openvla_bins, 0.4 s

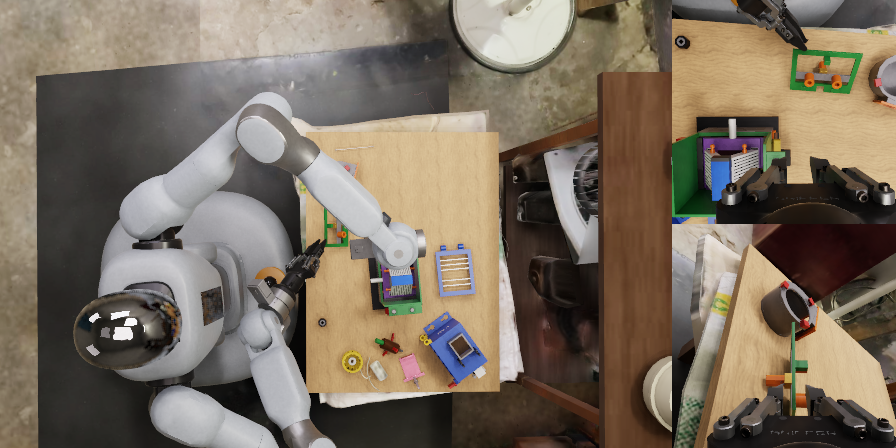R -40 49 1907, 50 -70 51, 70 -2 -71, 21. L 112 47 1753, -3 0 100, -9 -100 0, 23. Camera 1992, 2 -1 -100

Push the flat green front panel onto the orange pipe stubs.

133 121 133 128 128 128 50 128 128 128 128 128 128 59
